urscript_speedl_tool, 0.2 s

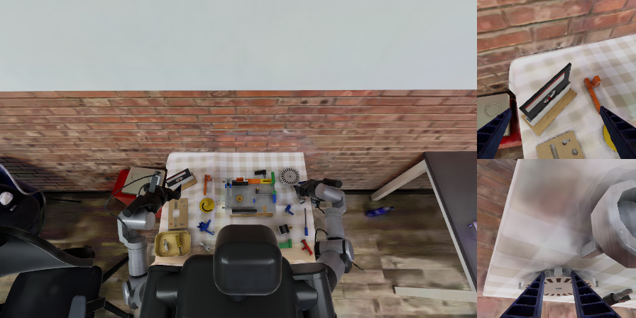R 331 1281 477, -26 87 42, -85 0 -52, 33. L -325 1081 412, 22 58 79, 97 -2 -25, 103. Camera 1296, 0 89 45, 100 0 0

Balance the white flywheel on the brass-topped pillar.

speedl(in_tool([0.002, 0.000, 0.014, 0.02, 0.01, 0.04]), a=5) # right
rq_move(255) # right
speedl(in_tool([0.000, 0.000, 0.000, 0.00, 0.00, 0.00]), a=5) # left
rq_move(0) # left
